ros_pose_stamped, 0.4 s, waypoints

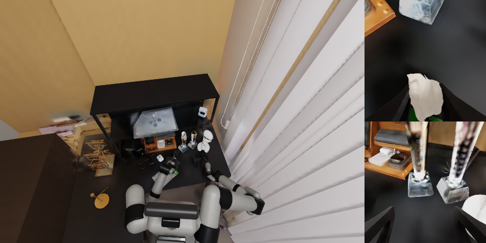R 468 -126 110, 76 57 -30, 60 -80 0, 68. L 429 29 57, 58 -23 -78, -38 -92 -1, 31. Camera -92 -29 1199, 63 2 -78, 5 -100 2
right_pose: {position: {x: 0.4681, y: -0.1264, z: 0.1097}, orientation: {x: -0.764, y: -0.255, z: -0.563, w: 0.188}}
right_gripper: {position: 0.0683}
left_pose: {position: {x: 0.4293, y: 0.0291, z: 0.0566}, orientation: {x: 0.925, y: -0.186, z: 0.325, w: 0.060}}
left_gripper: {position: 0.0314}

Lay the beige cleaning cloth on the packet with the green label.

right_pose: {position: {x: 0.5080, y: -0.0821, z: 0.0975}, orientation: {x: -0.716, y: -0.239, z: -0.623, w: 0.207}}
left_pose: {position: {x: 0.3680, y: 0.0748, z: 0.0527}, orientation: {x: 0.913, y: -0.243, z: 0.317, w: 0.081}}
left_gripper: {position: 0.0000}
